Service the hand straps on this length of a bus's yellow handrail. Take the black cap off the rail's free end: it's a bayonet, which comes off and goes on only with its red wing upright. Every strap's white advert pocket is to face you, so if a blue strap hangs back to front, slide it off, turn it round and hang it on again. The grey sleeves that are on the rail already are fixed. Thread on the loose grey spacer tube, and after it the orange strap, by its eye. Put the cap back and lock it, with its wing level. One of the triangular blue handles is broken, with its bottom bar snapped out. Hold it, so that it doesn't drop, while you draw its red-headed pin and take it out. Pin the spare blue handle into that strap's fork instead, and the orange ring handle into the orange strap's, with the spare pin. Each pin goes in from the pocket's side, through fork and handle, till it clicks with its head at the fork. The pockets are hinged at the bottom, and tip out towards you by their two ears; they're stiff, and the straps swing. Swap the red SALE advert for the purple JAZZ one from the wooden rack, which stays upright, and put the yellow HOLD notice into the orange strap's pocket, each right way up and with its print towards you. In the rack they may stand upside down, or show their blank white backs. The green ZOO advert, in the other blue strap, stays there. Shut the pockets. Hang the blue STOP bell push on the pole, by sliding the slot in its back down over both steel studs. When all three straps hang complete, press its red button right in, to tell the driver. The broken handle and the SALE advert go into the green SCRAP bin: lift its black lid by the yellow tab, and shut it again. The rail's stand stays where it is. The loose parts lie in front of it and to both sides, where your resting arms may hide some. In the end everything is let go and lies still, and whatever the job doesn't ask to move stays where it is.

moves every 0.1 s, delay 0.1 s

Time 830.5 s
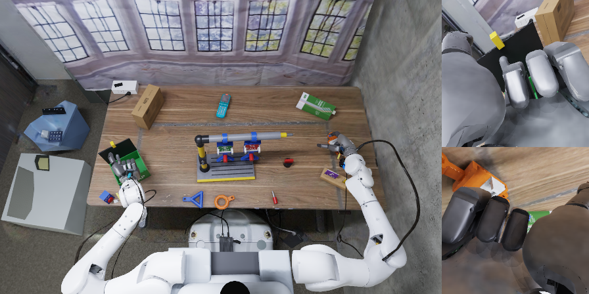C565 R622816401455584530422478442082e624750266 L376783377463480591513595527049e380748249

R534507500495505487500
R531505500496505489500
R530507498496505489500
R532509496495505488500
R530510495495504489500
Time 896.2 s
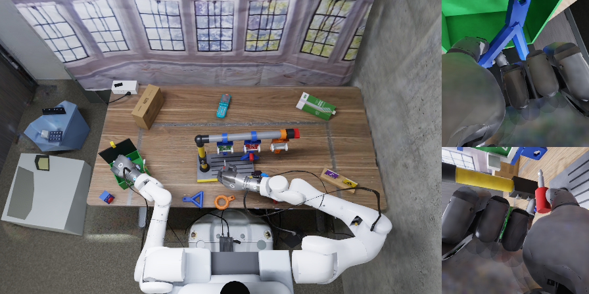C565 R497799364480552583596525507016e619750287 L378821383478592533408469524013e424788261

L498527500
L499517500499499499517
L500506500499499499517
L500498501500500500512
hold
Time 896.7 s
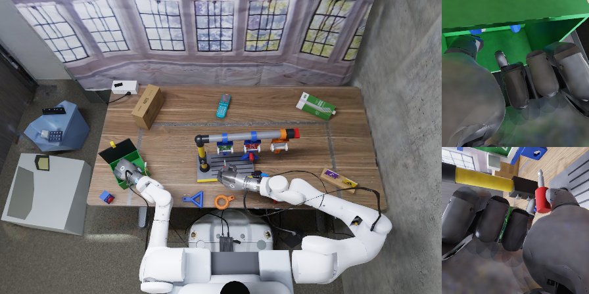C565 R497799364480552583596525507016e619750287 L378828383478592532408470524024e426789261

hold
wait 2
L501476499
L502452498
L503437498
L506438495e489496501
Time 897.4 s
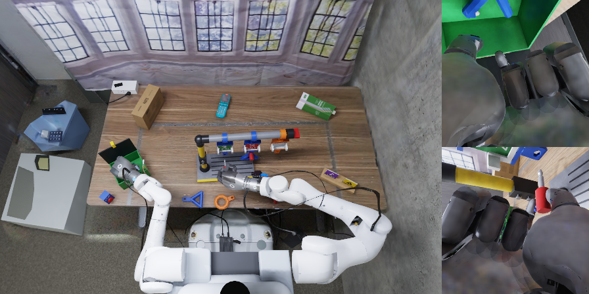C565 R497799364480552583596525507016e619750287 L378816382478593530408470524025e423788261

L506463497e500500500
L502488500
hold
hold
hold
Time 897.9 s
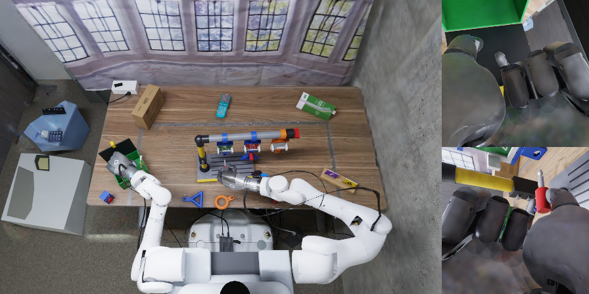C565 R497799364480552583596525507016e619750287 L379804381478592532408470524025e420787261

L514507499499503493500
L528512498498506488500
L522507498498504491500
L521507498496508495500e504501492
L528509498494513495500e498499488
L530510496493515497500
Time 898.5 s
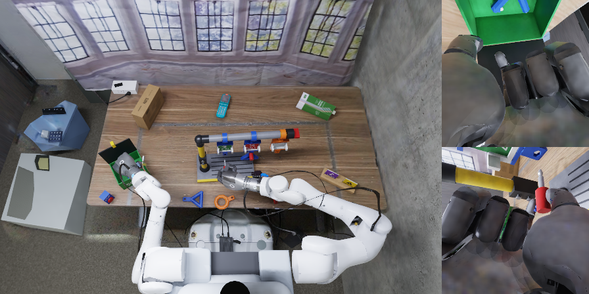C565 R497799364480552583596525507015e619750287 L393810380497596526409487539025e420787259

L526507496493516501500
L526506496493517502500
L526507495493517503500
L525507493494518504507
L526509492494518504507
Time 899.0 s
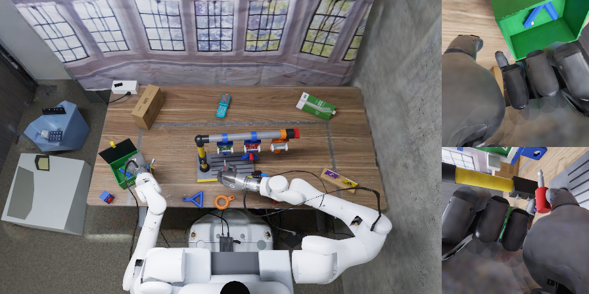C565 R497799364480552583596525507015e619750287 L407814378501599514426491566028e413783253

L524510490494517505510
L525510489494517506507
L526510488495518506510
L527510488495518506508
L526509488495517506510
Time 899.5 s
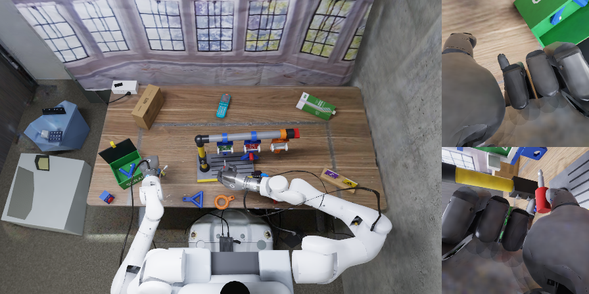C565 R497799364480552583596525507015e619750287 L419818373496600506447493585041e406779248

L526507489496518506507
L526506488497518507510
L525506487498518508508
L526507486498518507510
L526508485498518507507
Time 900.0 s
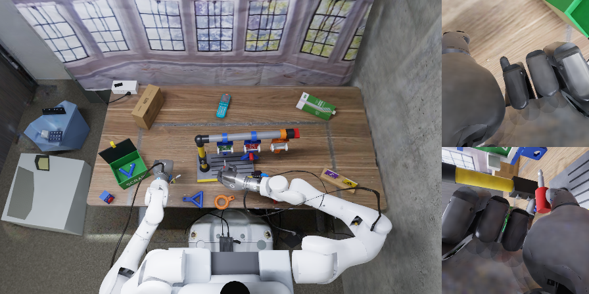C565 R497799364480552583596525507015e619750287 L432821367485599503477493597057e399773247

L525508484498518508510
L525508483498518508508
L524506484499518508510
L523504486500518508507
L523502487500518508510
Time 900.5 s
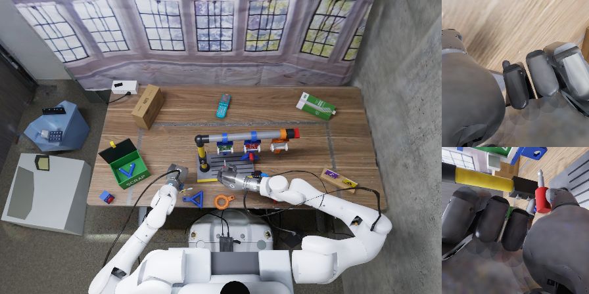C565 R497799364480552583596525507015e619750287 L444825359473596508509495599072e393767247

L523501488501517507508
L523500488502518508505
L524502486502518508500
L524505482501517508500
L522507481501515507500
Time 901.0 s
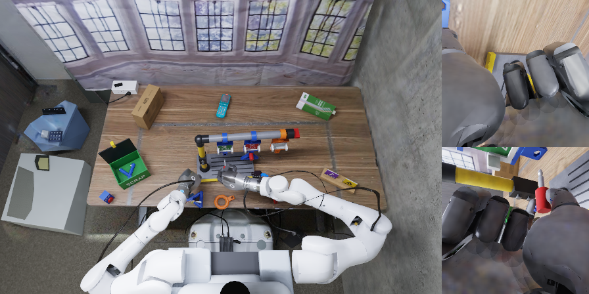C565 R497799364480552583596525507015e619750287 L456826352463591521542496591081e388762250

L517506485501511505500
L513506487500508503500
L510505488500507502500
L509505489500506502500
L507505491500505502500
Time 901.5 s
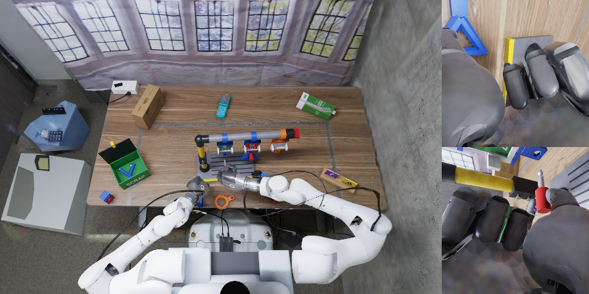C565 R497799364480552583596525507015e619750287 L461828346461588527555498584081e387760251

L507504492500504502500
L505503494500503502500
L505503494500503501500
L505502494500504501500
L505502494500503501500
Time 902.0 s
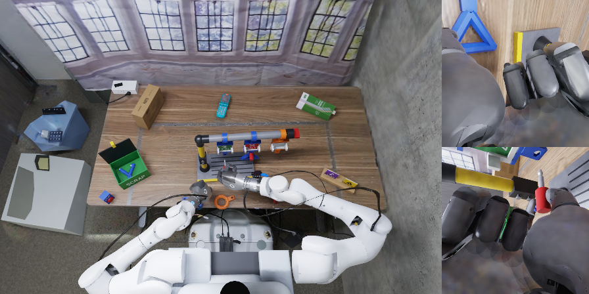C565 R497799364480552583596525507015e619750287 L464830343460587529559500581081e387760251

L503502496
L502501498
hold
hold
L496508502
L493517505
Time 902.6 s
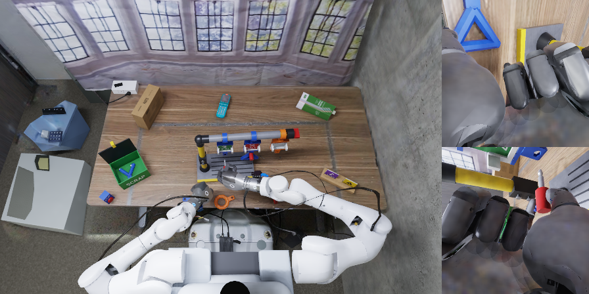C565 R497799364480552583596525507015e619750287 L464831342461587531561499579081e387760251

L489523506
L490522505
L493514503
L496508502500500501492
L497506503500501500492
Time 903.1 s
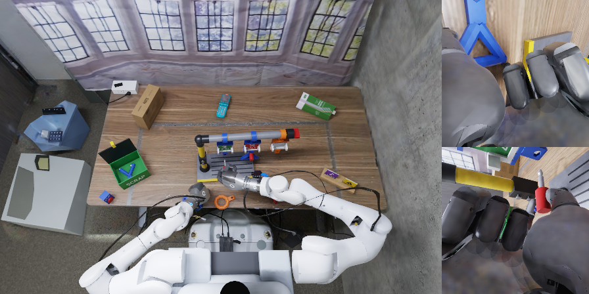C565 R497799364480552583596525507015e619750287 L461839344460587530560500580080e387761251

L498504502500501500460
L498502501500500500460
L498501501500500500460
L498501501500500501460
L498501501500500501460
